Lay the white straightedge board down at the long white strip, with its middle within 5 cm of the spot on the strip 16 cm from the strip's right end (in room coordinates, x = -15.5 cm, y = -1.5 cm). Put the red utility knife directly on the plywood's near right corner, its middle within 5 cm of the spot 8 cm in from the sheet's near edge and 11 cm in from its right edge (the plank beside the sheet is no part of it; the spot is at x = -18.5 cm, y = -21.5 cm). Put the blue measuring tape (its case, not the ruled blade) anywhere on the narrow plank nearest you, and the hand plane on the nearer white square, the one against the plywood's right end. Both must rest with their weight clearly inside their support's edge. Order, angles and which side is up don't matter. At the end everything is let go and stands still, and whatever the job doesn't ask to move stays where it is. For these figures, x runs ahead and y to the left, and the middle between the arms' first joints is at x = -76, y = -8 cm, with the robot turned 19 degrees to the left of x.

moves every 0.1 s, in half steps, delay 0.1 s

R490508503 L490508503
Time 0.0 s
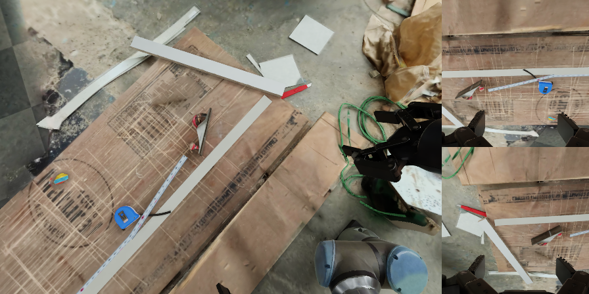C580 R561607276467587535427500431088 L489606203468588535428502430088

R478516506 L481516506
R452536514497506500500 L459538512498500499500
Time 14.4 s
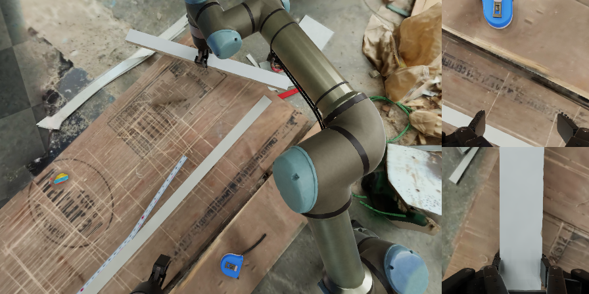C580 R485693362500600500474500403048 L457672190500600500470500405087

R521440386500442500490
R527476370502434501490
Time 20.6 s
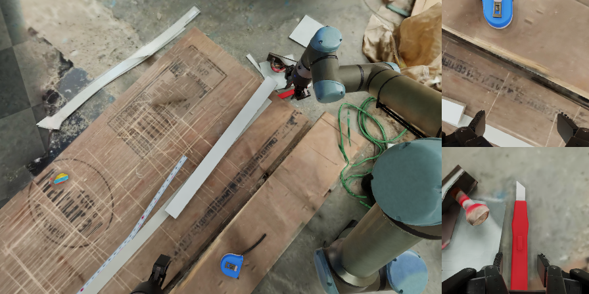C580 R568723344498600494541495409046 L457672190500600500470500405087

R500500500500500500460
R500500500500500500460
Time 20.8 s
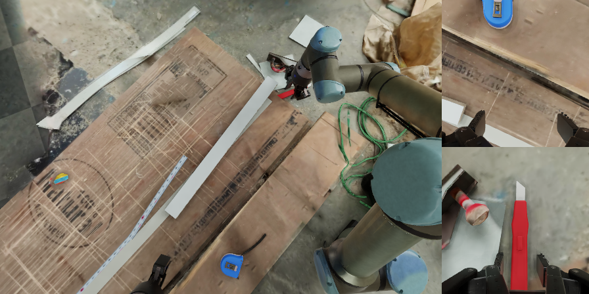C580 R568723344498600494541495409027 L457672190500600500470500405087

R500500500500500500473
R500500500500500500480
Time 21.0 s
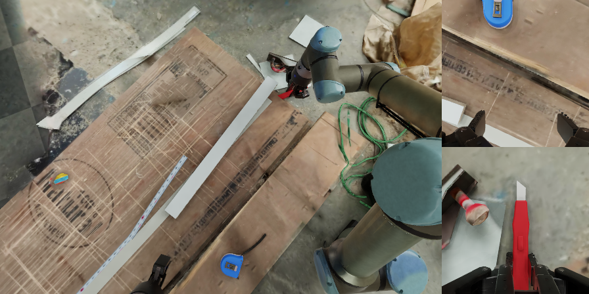C580 R568723344498600494541495409020 L457672190500600500470500405087

R500500500500500500480
R510498503500500500480
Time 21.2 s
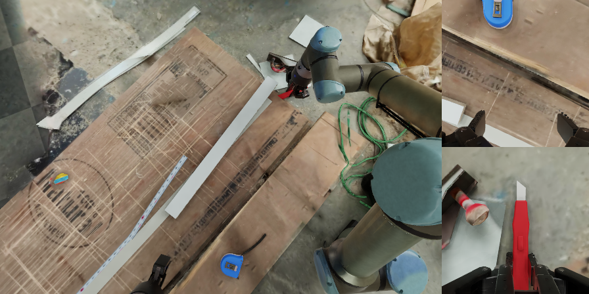C580 R568723344498600494541495409020 L457672190500600500470500405087

R519496504
R537480508
R544464508
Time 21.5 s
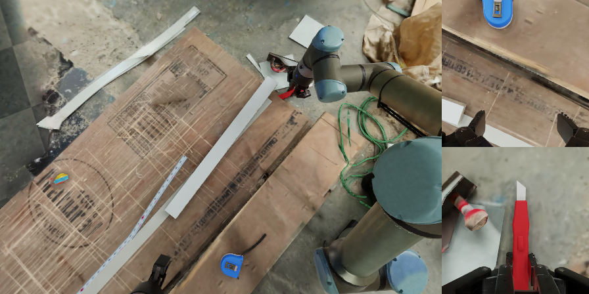C580 R571722345498600494541495409020 L457672190500600500470500405087

R538418503
R523384500
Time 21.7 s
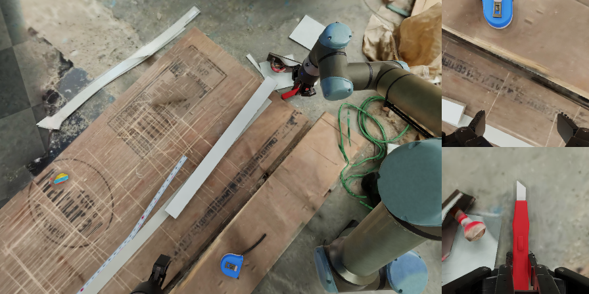C580 R575718345498600493541495409020 L457672190500600500470500405087

R482378461503502500490
R450402423506502499490
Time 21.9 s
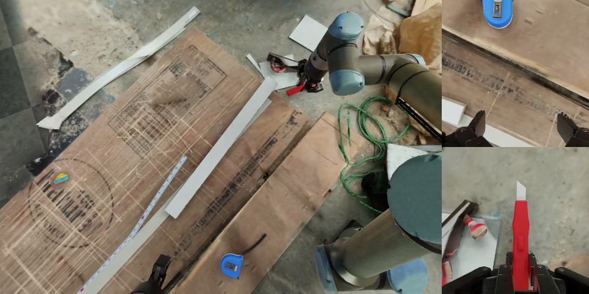C580 R575705344498600494541495409020 L457672190500600500470500405087

R418446386506504499490
R411472381507504498490
